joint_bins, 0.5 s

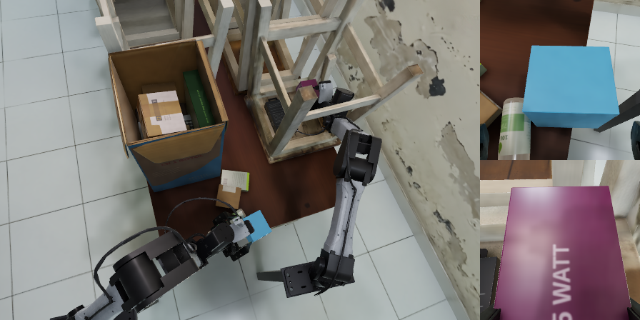R joints -23 163 117 8 -21 -15, 641 -514 126, 82 4 -57, 5 -100 0, 64. L joints -66 133 48 46 3 2, 179 -121 119, 27 -73 -64, -94 -34 0, 98. Camera 61 13 1082, 35 -17 -92, -19 -97 11

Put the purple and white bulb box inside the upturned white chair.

128 135 133 129 129 127 154 127 138 136 129 129 128 255
